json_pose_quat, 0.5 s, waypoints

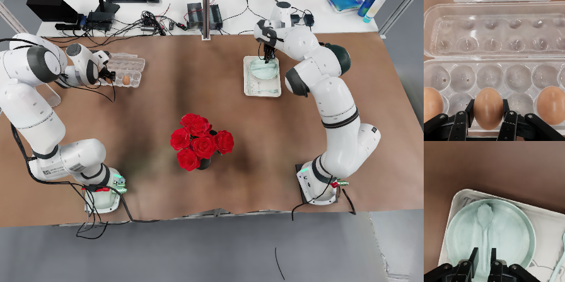R 698 -356 85, -1 0 -100, -99 -16 1, 23. L 608 577 52, 30 -4 -95, -11 -99 1, 43. Camera -301 24 1160, 40 -3 -91, -4 -100 1
{"right": {"position": [0.698, -0.356, 0.085], "rotation": [0.005, 0.762, -0.647, -0.005], "gripper": 0.023}, "left": {"position": [0.608, 0.577, 0.052], "rotation": [0.013, 0.986, -0.056, 0.154], "gripper": 0.043}}

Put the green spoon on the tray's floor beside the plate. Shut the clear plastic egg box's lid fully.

{"right": {"position": [0.704, -0.364, 0.053], "rotation": [0.003, 0.763, -0.647, -0.002]}, "left": {"position": [0.613, 0.576, 0.057], "rotation": [0.008, 0.986, -0.054, 0.155], "gripper": 0.055}}
